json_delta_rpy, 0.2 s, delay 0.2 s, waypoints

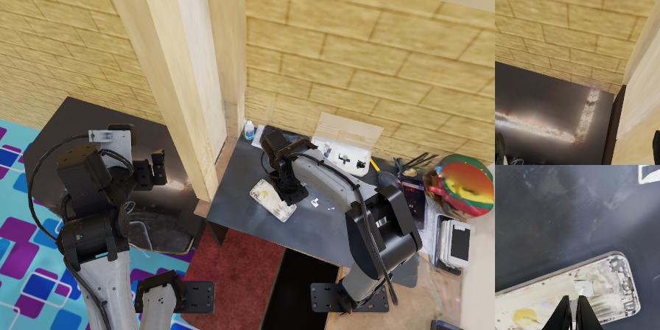R 270 -72 44, -2 -1 -100, -88 -48 3, 7. L 274 271 299, 83 -1 -55, 0 -100 1, 98. Camera -12 33 868, 42 1 -91, 0 -100 -1

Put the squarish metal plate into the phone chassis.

{"right": {"position": {"x": 7.9, "y": 28.0, "z": -8.0}, "rotation": {"roll": 0.5, "pitch": -0.7, "yaw": 11.9}, "grip": 0.02}, "left": {"position": {"x": 0.0, "y": 0.0, "z": 0.4}, "rotation": {"roll": 0.0, "pitch": -0.1, "yaw": 0.0}}}
